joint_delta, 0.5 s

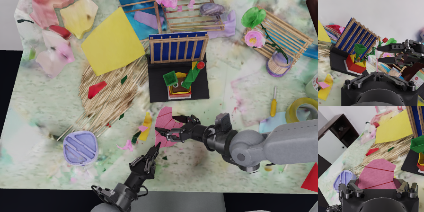R joints 40 41 -120 122 116 20 6, 405 -14 173, 44 68 -58, 49 -73 -48, 83. L joints 79 -47 12 -110 -53 -19 0, 345 13 148, 78 -61 -11, -45 -68 58, 2. Camera 124 37 1326, 28 -3 -96, -11 -99 0

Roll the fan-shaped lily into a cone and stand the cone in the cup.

R500500501498501500500506 L500501500500500500502498
